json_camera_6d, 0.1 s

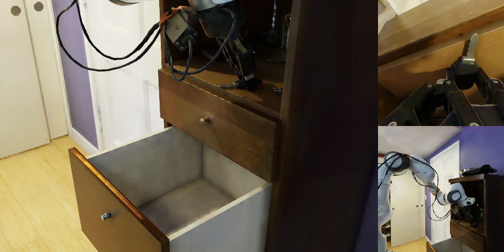R 114 -90 772, 41 76 51, -24 -44 86, 32. Camera 513, 0 -89 -46
{"arm": {"position": [0.114, -0.090, 0.772], "rotation": [-0.879, 0.477, -0.002, -0.243, -0.444, 0.863], "gripper": 0.032}}

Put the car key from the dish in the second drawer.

{"arm": {"position": [0.115, -0.087, 0.774], "rotation": [-0.875, 0.484, 0.006, -0.244, -0.451, 0.859], "gripper": 0.000}}
